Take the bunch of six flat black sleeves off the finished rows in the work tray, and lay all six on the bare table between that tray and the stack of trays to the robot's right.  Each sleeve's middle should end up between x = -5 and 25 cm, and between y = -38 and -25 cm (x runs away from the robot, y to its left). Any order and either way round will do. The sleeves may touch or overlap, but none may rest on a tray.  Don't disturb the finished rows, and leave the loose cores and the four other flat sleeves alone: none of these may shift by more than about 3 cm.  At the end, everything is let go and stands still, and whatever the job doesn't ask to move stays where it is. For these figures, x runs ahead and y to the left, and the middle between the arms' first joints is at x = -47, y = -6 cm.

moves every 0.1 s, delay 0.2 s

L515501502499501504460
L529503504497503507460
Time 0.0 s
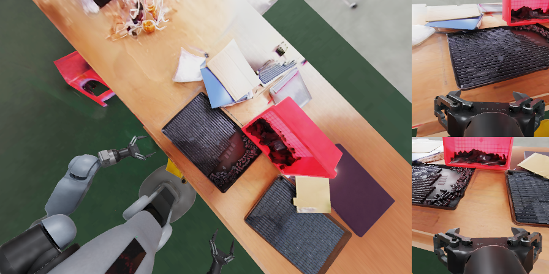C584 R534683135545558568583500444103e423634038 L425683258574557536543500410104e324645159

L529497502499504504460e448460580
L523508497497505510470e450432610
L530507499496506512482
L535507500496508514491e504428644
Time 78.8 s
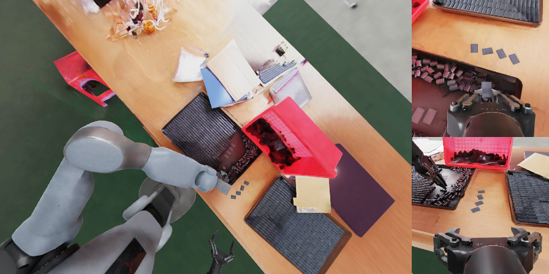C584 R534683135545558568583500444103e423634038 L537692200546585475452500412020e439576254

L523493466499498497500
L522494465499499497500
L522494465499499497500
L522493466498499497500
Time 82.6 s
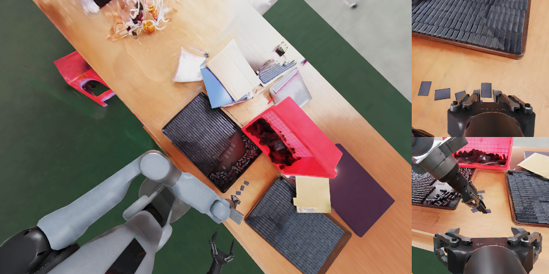C584 R534683135545558568583500444103e423634038 L556704164552581473456499410041e453613239

L497472513
L492472517502501501500
L488477525e492462517
L487480527501501501500e491457516
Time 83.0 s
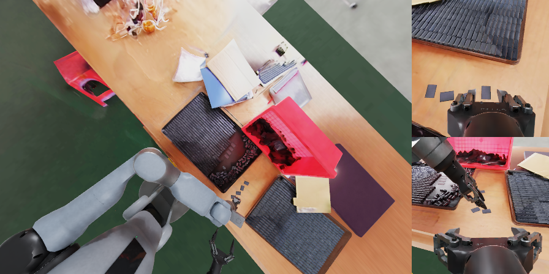C584 R534683135545558568583500444103e423634038 L554696168551582474455500410044e452605243

L482493535503502502500
L482499535502502502500
L481503535502501502500e485474514
L481503534502501502500e487470511
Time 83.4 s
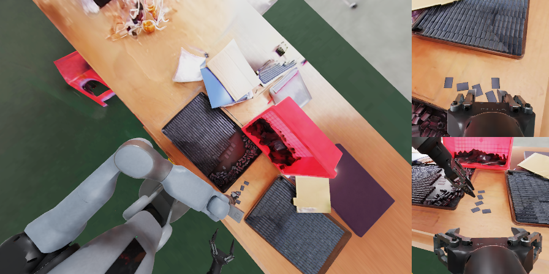C584 R534683135545558568583500444103e423634038 L549690180550583474454500411044e447593249

L481501535502501502500
L482502536502501502500
L482502535e485479509
L481503534501501502500e486476507
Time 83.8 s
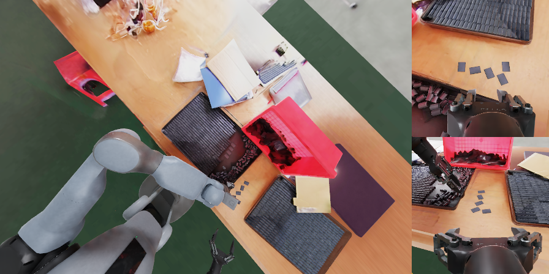C584 R534683135545558568583500444103e423634038 L542690193548584474452500412044e441584254

L481502536502501503500
L482502536502501502500
L482502536502500502500
L481502536501500502500e486481504
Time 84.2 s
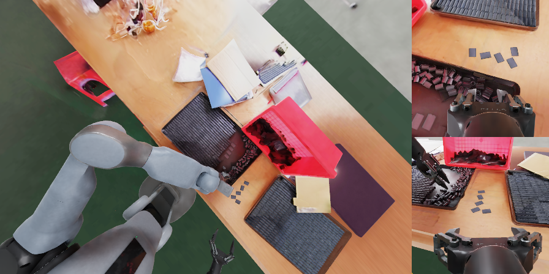C584 R534683135545558568583500444103e423634038 L535690206545586474450500413044e435577258

L481501535501501502500e488479502
L481501537502501502500
L482502536
L482502536502500502500
